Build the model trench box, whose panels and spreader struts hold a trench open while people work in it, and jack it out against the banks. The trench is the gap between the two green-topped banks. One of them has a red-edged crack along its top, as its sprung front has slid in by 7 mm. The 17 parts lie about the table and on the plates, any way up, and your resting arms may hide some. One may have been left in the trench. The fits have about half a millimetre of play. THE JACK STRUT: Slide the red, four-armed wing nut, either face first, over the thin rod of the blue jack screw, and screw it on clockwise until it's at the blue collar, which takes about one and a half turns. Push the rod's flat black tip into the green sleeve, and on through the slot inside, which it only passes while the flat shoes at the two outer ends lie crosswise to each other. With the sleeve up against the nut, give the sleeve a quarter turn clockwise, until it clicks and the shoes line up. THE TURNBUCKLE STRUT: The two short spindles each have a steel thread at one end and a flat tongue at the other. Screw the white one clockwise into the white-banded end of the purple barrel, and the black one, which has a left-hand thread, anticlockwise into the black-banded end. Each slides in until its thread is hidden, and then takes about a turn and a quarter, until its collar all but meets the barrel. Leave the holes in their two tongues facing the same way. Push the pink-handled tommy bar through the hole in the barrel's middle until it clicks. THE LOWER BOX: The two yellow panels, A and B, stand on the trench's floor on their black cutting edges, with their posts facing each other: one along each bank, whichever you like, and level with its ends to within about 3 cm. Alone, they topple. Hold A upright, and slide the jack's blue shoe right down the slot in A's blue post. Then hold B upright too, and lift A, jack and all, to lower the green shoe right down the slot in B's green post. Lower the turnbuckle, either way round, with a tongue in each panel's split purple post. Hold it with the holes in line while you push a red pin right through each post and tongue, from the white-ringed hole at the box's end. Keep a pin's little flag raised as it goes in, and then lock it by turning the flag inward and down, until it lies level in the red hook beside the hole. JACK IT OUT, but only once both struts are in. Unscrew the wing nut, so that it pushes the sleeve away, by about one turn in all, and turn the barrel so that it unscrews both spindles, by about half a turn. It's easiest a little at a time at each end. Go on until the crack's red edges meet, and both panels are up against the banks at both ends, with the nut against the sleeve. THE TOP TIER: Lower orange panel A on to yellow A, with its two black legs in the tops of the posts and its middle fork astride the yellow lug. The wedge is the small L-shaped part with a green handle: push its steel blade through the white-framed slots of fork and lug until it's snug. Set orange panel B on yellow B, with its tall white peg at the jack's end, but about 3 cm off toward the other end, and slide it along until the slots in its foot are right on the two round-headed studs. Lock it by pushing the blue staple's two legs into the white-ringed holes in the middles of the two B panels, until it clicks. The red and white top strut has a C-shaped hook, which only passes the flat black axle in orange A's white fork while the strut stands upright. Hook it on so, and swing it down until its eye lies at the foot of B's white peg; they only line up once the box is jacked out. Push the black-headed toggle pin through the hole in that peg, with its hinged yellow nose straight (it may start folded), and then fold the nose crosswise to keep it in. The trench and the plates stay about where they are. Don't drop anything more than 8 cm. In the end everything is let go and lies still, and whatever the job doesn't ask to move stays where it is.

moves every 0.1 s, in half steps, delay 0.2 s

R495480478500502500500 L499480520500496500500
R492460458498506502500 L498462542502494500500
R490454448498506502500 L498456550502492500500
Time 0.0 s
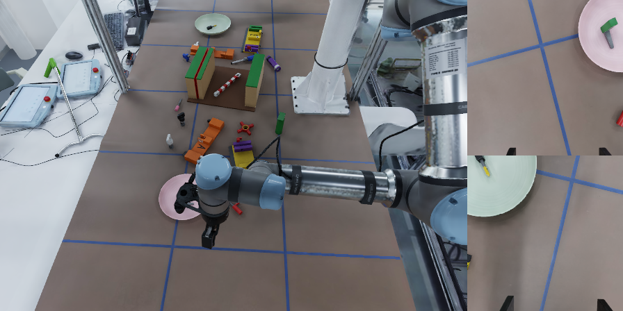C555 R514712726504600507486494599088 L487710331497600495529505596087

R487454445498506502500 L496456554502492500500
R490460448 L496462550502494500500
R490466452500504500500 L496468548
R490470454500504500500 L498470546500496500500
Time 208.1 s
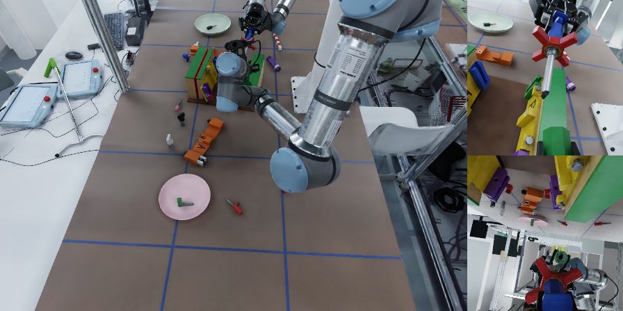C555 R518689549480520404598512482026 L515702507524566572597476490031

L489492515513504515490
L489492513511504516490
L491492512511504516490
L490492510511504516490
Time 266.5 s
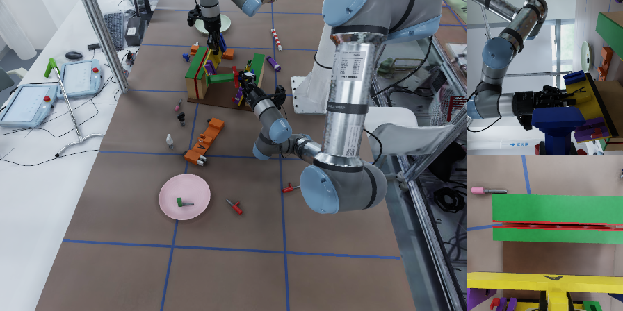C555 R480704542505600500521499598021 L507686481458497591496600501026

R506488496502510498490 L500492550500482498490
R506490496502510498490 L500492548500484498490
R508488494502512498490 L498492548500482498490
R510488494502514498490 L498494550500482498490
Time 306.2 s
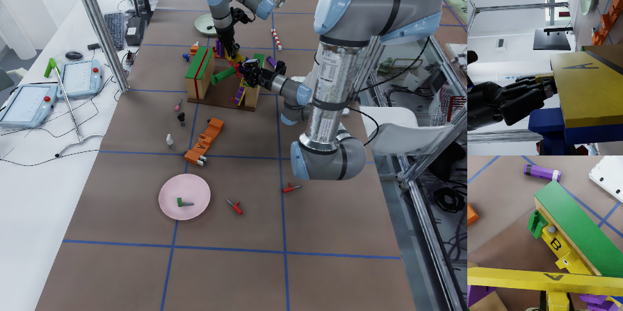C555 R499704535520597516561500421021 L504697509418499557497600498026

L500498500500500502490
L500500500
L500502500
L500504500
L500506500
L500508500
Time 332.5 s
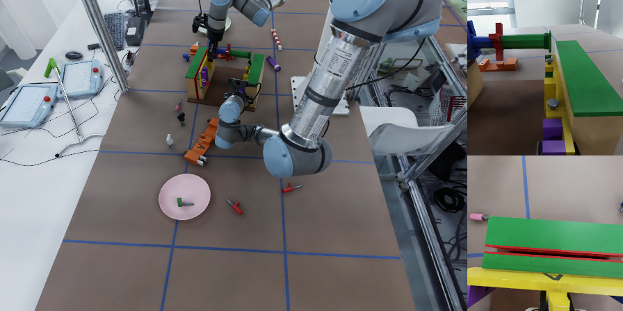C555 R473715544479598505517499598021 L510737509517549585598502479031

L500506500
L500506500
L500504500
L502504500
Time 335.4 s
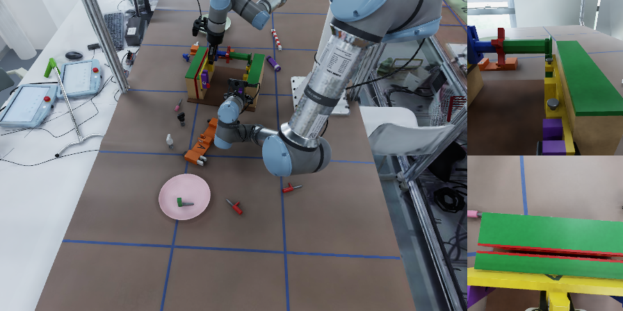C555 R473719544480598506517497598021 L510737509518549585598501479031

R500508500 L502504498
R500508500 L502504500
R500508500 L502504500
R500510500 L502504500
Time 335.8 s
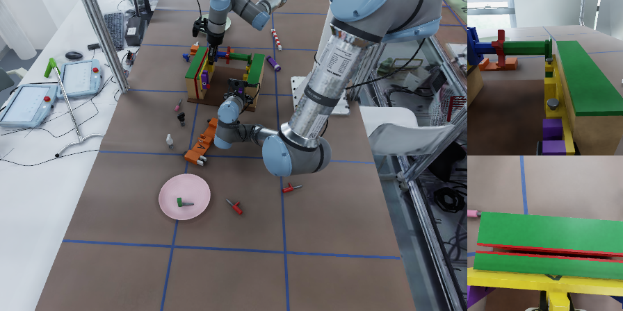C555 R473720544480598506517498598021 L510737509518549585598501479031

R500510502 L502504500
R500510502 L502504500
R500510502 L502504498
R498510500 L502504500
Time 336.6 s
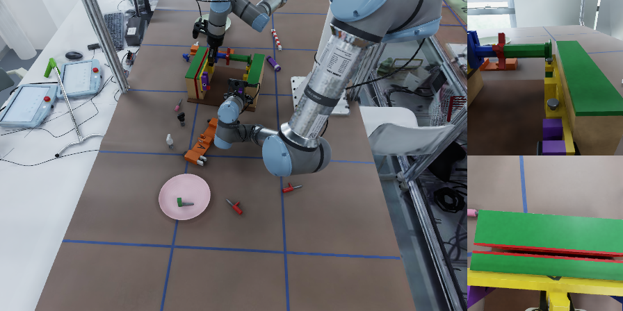C555 R473721544480598506517498598021 L510737509518549585598501479031

L502504500
L502504498
L502504500
L502504500
L502504500
L502504500
R498500500 L502504498
R496500500 L502504500
R496500500 L502504500
R498498500 L502504500
R498498500 L502504500
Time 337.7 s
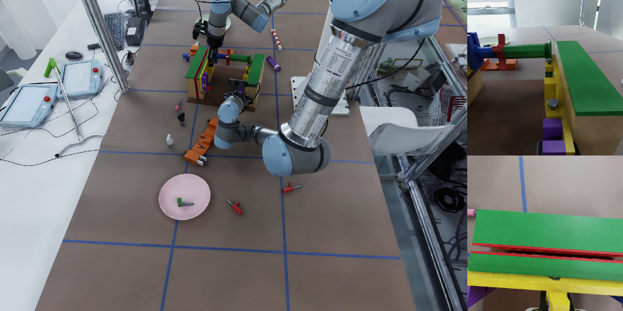C555 R473722544480598506518497598021 L510737509518549585598501479031

R498496500 L502504498
R496496500 L502504498
R496496500 L502504500
R496496500 L502504500
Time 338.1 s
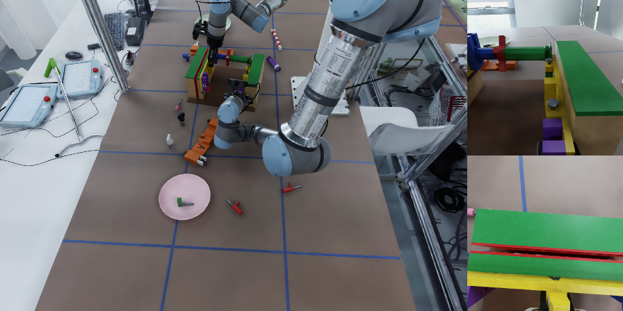C555 R473723544480598506518497598021 L510737509518549585598501479031

L502504500
L502504500
L502504500
L502504500
L502504500
L502504498
R502504500 L502504498
R502508500 L502504500
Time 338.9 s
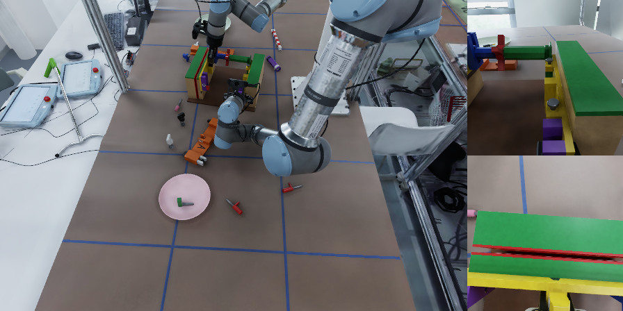C555 R473722544480598506517497598021 L510737509518549585598501479031

R502512500 L502504500
R502516500 L502504500
R504520500 L502504500
R504522500 L502504500
R504520502 L502504498
R504520502 L502504498
R504518502 L502504500
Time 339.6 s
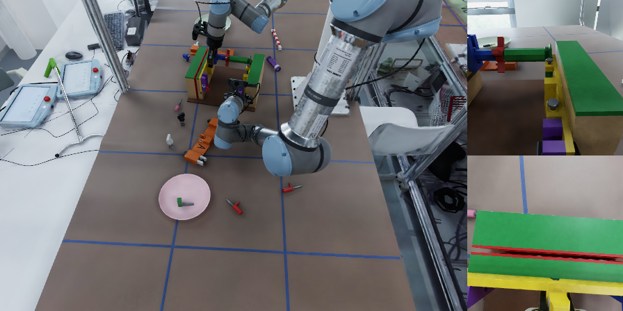C555 R472723544480598506518498598021 L510737509518549585598501479031

R504518502 L502504500
R504518502 L502504500
R504516502 L502504500
R504516502 L502504500
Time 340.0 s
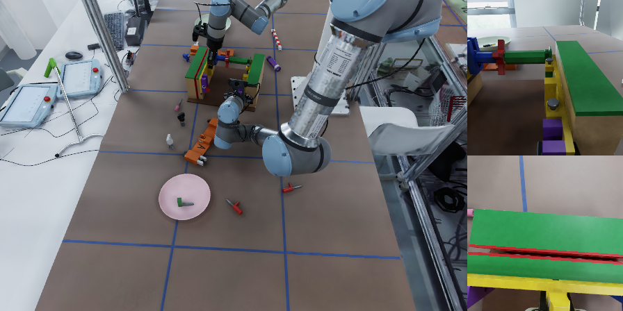C555 R472725544480598506518498598021 L510737509518549585598501479031

R504514502 L502504500
R504514502 L502504500
R504514502 L502504498
R504516504 L502504498
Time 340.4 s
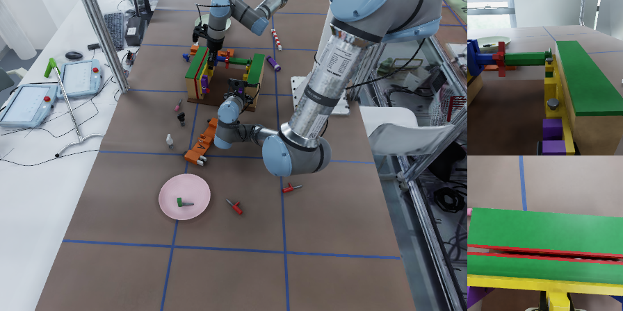C555 R472726544480598506518498598021 L510737509518549585598501479031

R504516504 L502504500
R504514504 L502504500
R504514502 L502504500
R504514502 L502504500
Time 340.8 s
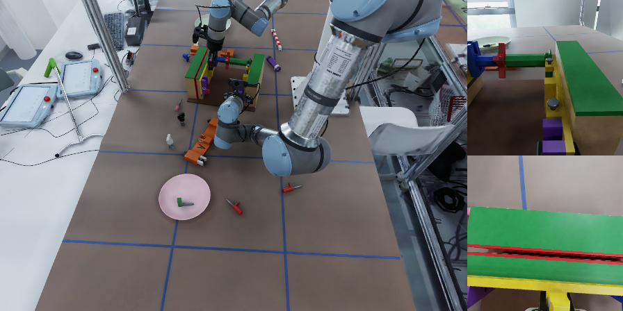C555 R472727544480598506518498598021 L510737509518549585598501479031

R504514502 L502504500
R504514502 L502504498
R504512502 L502504500
R504510502 L502504500
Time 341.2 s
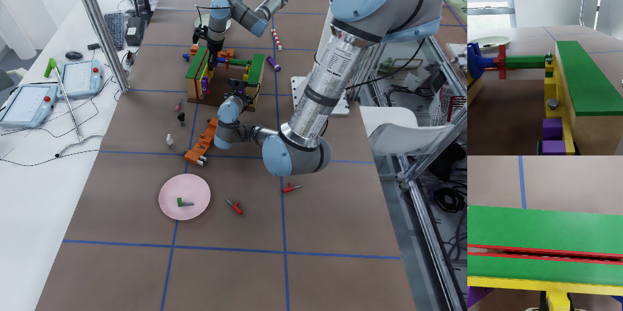C555 R472728544480598506518498598021 L510737509518549585598501479031

R504510502 L502504500
R504508502 L502504498
R504508502 L502504500
R504506502 L502504500
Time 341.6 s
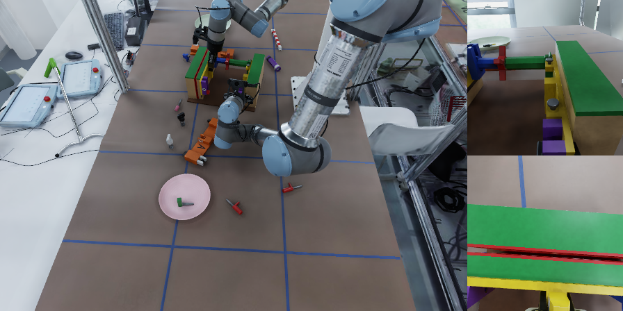C555 R472729544480598506518498598021 L510737509518549585598501479031

L502504500
L502504500
L502504498
L502504498
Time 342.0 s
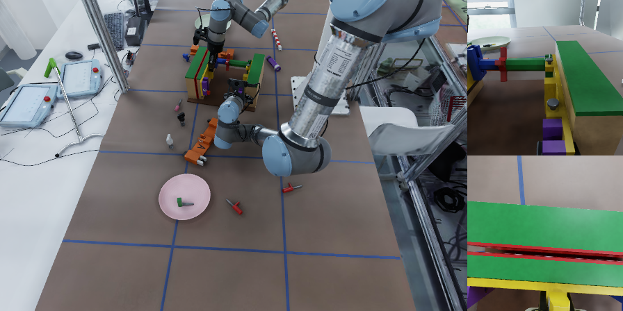C555 R473730544480598506517497598021 L510737509518549585598501479031

L502504500
L502504500
L502504500
L502504500
L502504500
L502504498
L502504498
R500500500 L502504500
R500504500 L502504500
R500510500 L502504500
R498514500 L502504500
R500514500 L502504500
R500518500 L502504498
R500518502 L502504498
R500518502 L502504500
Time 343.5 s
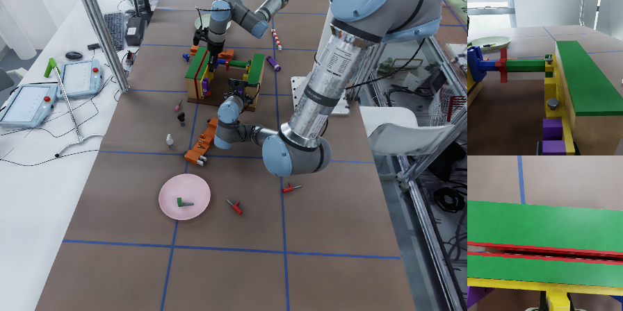C555 R473730544480598506517498598021 L510737509518549585598501479031

R500518502 L502504500
R500518502 L502504500
R502518502 L502504500
R502516502 L502504500
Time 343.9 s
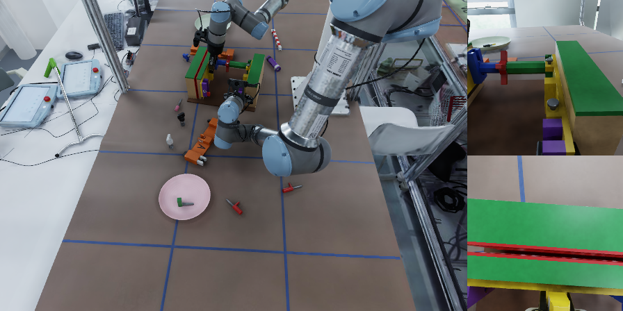C555 R473731544480598506517498598021 L510737509518549585598501479031

R502516502 L502504500
R502514502 L502504500
R500514502 L502504498
R500514504 L502504498
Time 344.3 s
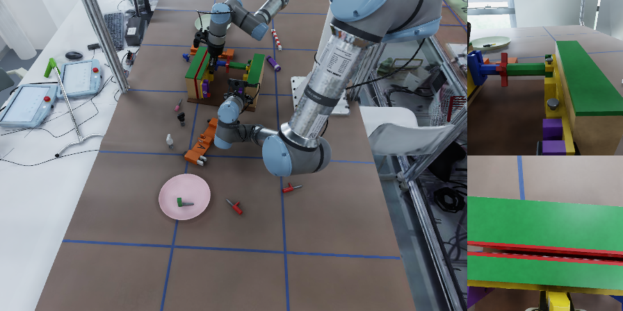C555 R473733544480598506517498598021 L510737509518549585598501479031

R500514504 L502504498
R500512504 L502504500
R502512502 L502504500
R502514502 L502504500
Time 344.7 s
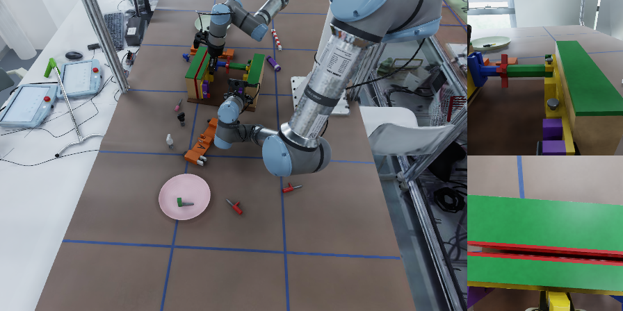C555 R473734544480598506517498598021 L510737509518549585598501479031

R502514502 L502504500
R502514502 L502504500
R500514502 L502504498
R500512504 L502504500
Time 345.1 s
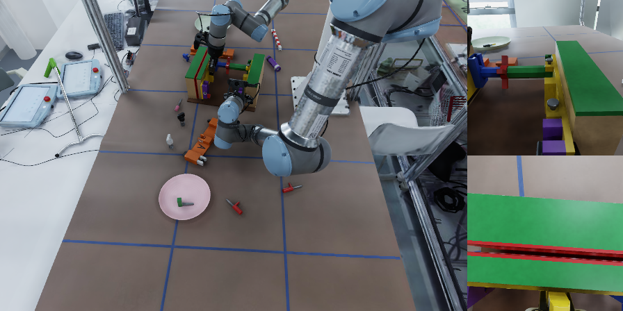C555 R473735544480598506517498598021 L510737509518549585598501479031

R500510504 L502504500
R500508504 L502504500
R502508502 L502504500
R502506502 L502504498
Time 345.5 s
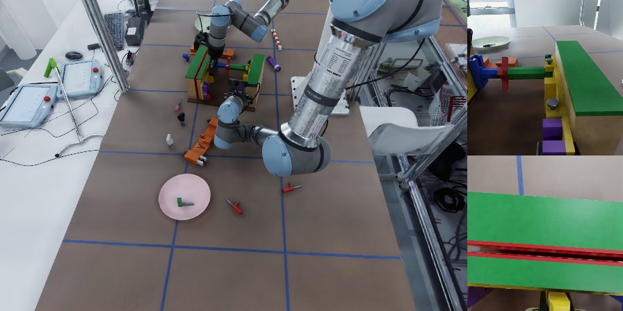C555 R473736544480598506517498598021 L510737509518549585598501479031

R502506502 L502504498
R502504502 L502504500
L502504500
L502504500
L502504500
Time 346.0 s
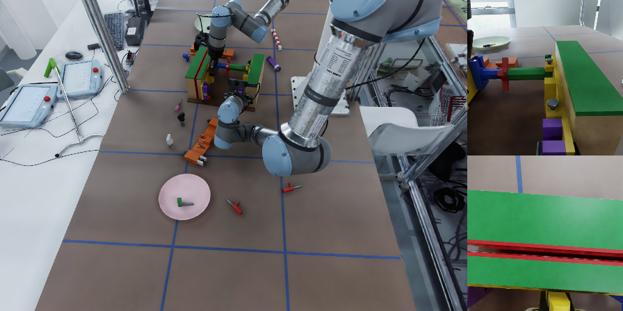C555 R473736544480598506517497598021 L510737509518549585598501479031

L502504500
L502504498
R500498500500500500519 L502504498500500500519
R500498500500500500519 L502504498500500500519
R500498500500500500519 L502504500500500500519
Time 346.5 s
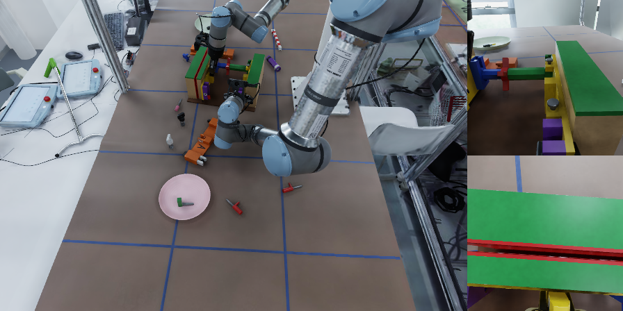C555 R473736545480598506517497598021 L510737509518549585598501479031

R500500500500500500519 L502504500500500500519
R498500500500500500516 L502504500500500500519
R498500500 L502502500500500500505
hold
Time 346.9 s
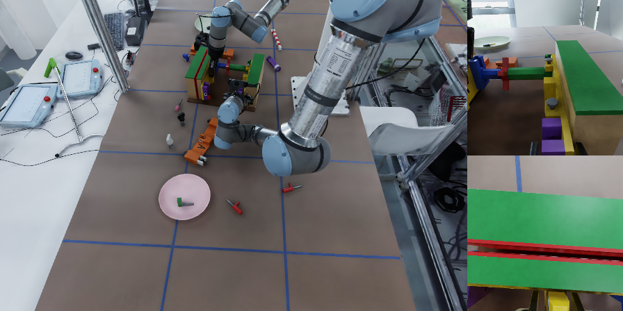C555 R473736545480598506517497598039 L510737509518549585598501479044

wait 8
R504486498 L498494490
R506476498 L495488480
R508468498 L493484472
R510458496 L490478464
R510456496 L488476463
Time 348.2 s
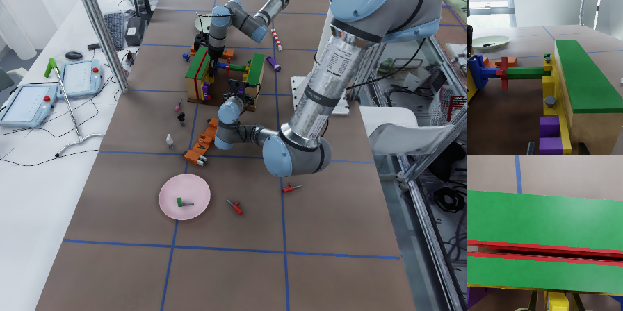C555 R473736545480598506518497598040 L510737508518549585598500479050

R512452495 L488474461
R512452497 L488474459
R512450497 L488474457
R512450497 L488474457
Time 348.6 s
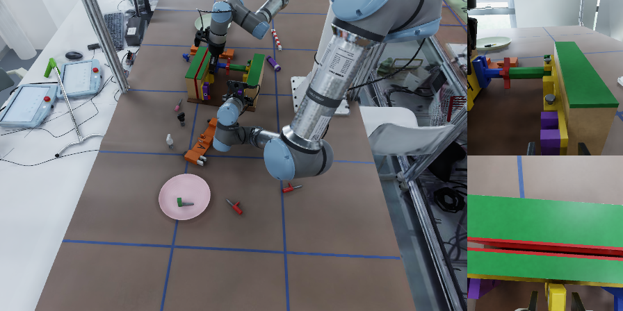C555 R474731544480598506518497598040 L509735505518549585598500479050

R510456498 L490476462
R512458499498502500510 L486480467496500500480
R516458503498504500510 L483482469492500502480
R518458505498508500510 L479484471488498503480
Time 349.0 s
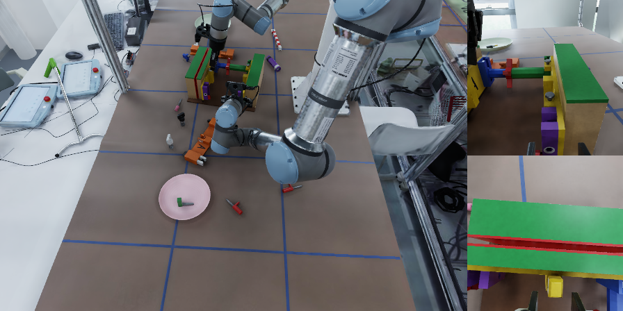C555 R475725544480598506518497598040 L508732499518549585598500479050

R522456509498510498510 L475486471486498503490
R523458511498512498500 L473486471486498503488
R519468511498510498500 L479490479488500501500
R521470511498510498500 L477490477488500501500
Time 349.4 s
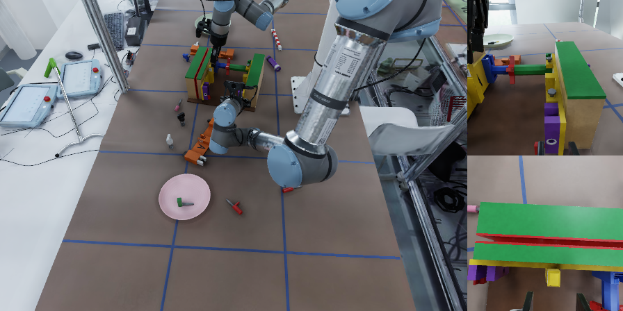C555 R477720544480598506520498598050 L506730496517553583598500479029

R525472513498510498500 L473490477488500501500
R529470515498510498500 L469488473486498503500
R531468517498512498500 L467488472486498503500
R533468519498512498500 L465488472486498503500
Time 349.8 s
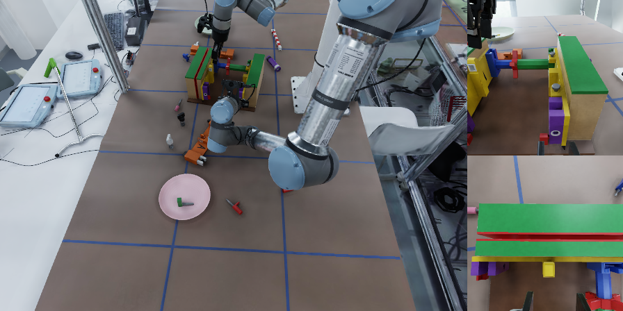C555 R479716544481598505523499597050 L504729493517557581598500479030

R533466519498512498500 L465488470486498503500
R533466519496512498500 L465488470484498503500
R531470517498512498500 L467488474486500503500
R533472517498512498500 L467488474486500503500
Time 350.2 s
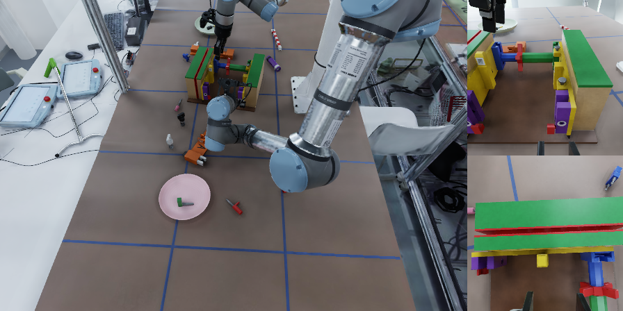C555 R483712546482598505528500596050 L500728490516561577598500480030

R535474518498512498500 L465490474486500503500
R539476520498512498500 L465490474486498501500
R541478520498512498500 L463490472486498501500
R543480520498512496500 L463490472488498501500
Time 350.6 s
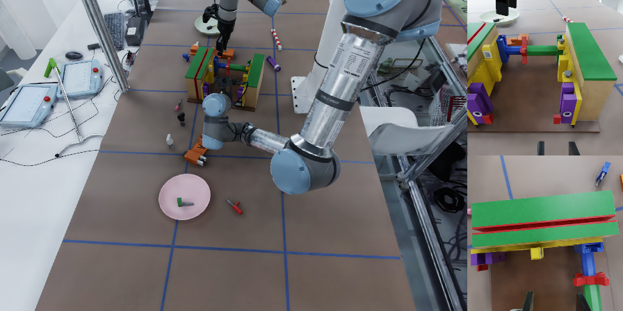C555 R487707548483598505533501594050 L496727486515567573598499480030

R543480520498512496500 L461490472488498503500
R545480520498514496500 L461490472488498503500
R541480518498512498500 L465490474488498503500
R543484520498512498500 L465490474488500503500
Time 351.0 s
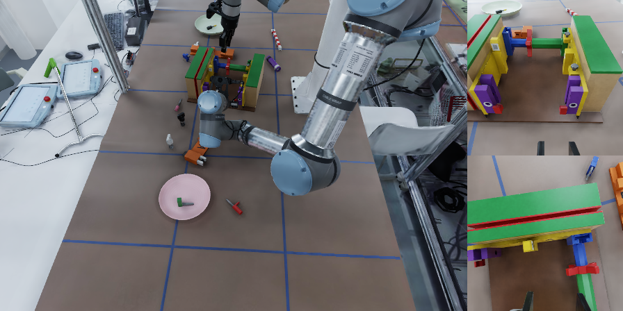C555 R491705550484599504538502593050 L491726483514570570598499481030

R543486520498512498500 L463490476488500503500
R545488522498512498500 L463490474488500503500
R547490522498512498500 L461490474488498503500
R547490524498512496500 L461490476488498503500
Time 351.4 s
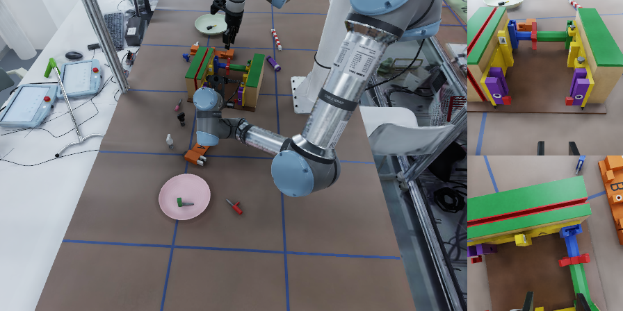C555 R495702552485599504542503591050 L488725480513574566598499481030

R547492524498512496500 L459490476488498501500
R547492524498512496500 L459490476486498501500
R545492522498512498500 L461490478488500501500
R545494522498512498500 L463490478488500503500
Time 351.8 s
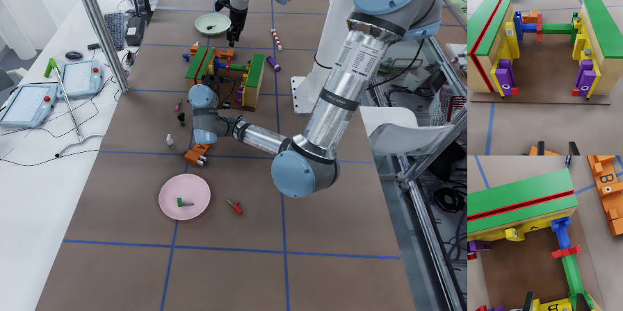C555 R501701555486599504547503588050 L483725477512577562598499482030

R545498522498512498500 L463492478488500503500
R547500522498512498500 L461492478488498503500
R547502524498512498500 L459492478488498503500
R549502524498512498500 L459492478488498503500
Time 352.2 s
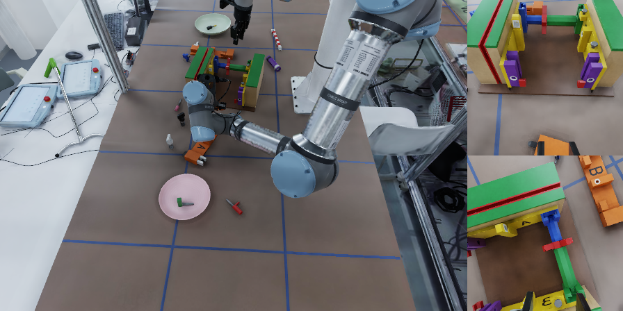C555 R506700557487599503551504586050 L479724474512581558598498482030

R549502524498512496500 L459490478488498503500
R549502524498512496500 L459490478488500503500
R545502524498512496500 L461492480490500502500
R545504522498512498500 L461492478490500502500
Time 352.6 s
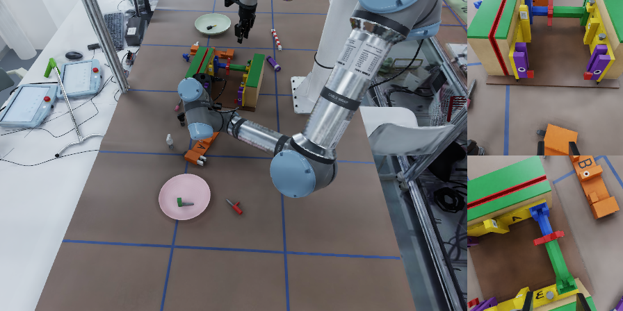C555 R511700559488599503556505583050 L474723471511584554599498483030

R545508524498512498500 L461492478490498502500
R545510524500512498500 L459494478488498503500
R547510524500510498500 L459494478488498503500
R547512524500510498500 L459494478488498503500
